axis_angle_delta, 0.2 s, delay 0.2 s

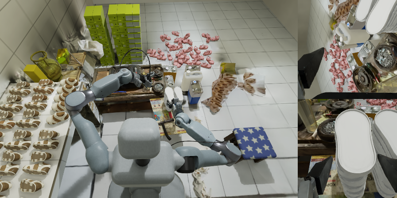R 558 -231 445, 87 11 -48, 12 -99 -1, 68. L 624 -97 625, 32 -75 -58, -40 45 -80, 95. Camera -166 -37 1580, 55 0 -84, -2 -100 -1

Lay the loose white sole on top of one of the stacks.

right position: -4.7 -0.5 4.7; rotation: -0.37 -0.75 0.55 0.5; gripper: 8.4
left position: 0.0 0.0 0.0; rotation: -0.52 0.25 0.82 0.1; gripper: 9.5
